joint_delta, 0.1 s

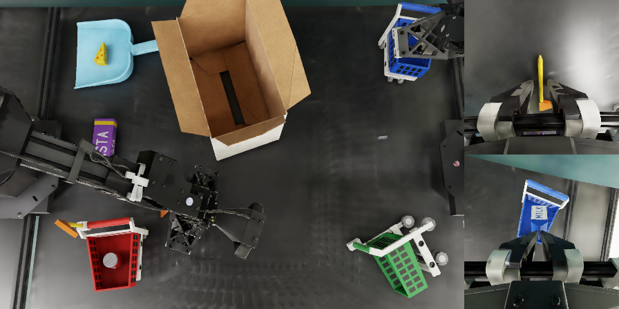R joints -28 -25 45 -32 66 65, 196 -308 182, 50 -11 -86, 11 -98 19, 2. L joints -13 23 18 1 56 5, -86 108 13, 3 13 -99, -95 32 1, 19. Camera -165 8 802, 24 3 -97, 1 -100 -3

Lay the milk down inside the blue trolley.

R554498531424484676498 L500500500500500500501
